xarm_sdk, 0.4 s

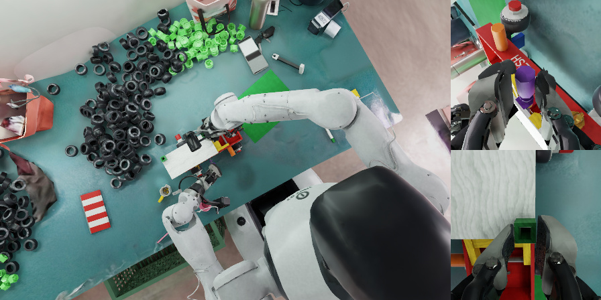R 429 152 136, -1 47 -88, 100 2 0, 21. L 292 182 105, 30 -73 -61, -1 64 -77, 18. Camera 296 130 1265, 4 -2 -100, -48 -88 0
right.set_servo_cartesian([429.0, 151.6, 136.5, -179.9, -28.1, 91.0])
right.set_gripper_position(146)
left.set_servo_cartesian([292.0, 182.5, 105.3, -128.4, 10.6, -165.9])
left.set_gripper_position(128)

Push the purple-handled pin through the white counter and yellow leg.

right.set_servo_cartesian([429.4, 151.5, 136.5, -179.9, -28.1, 91.0])
right.set_gripper_position(0)
left.set_servo_cartesian([300.5, 182.8, 105.2, -128.5, 10.6, -165.8])
left.set_gripper_position(0)
